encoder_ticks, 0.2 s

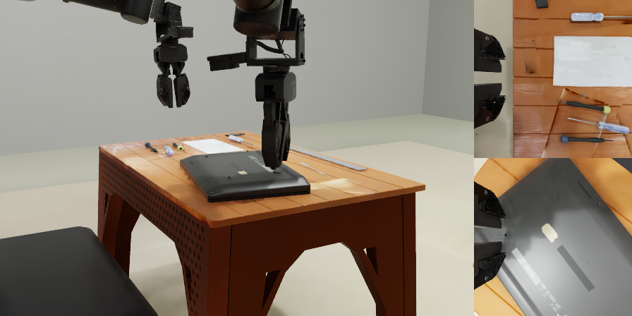R joints -41 -55 74 -103 33 10 67, 361 -248 55, 0 0 -100, 77 64 0, 17. L joints -25 59 -43 -98 -16 26 -72, 398 344 100, 0 -15 -99, -100 0 0, 14. Camera -176 -1091 284, 46 86 -22, 88 -48 -1
1579,1420,2895,880,2421,2164,2812,17,1760,2720,1561,932,1865,2344,1232,14

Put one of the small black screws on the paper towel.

1581,1421,2896,882,2422,2164,2810,16,1757,2721,1562,931,1864,2344,1232,14
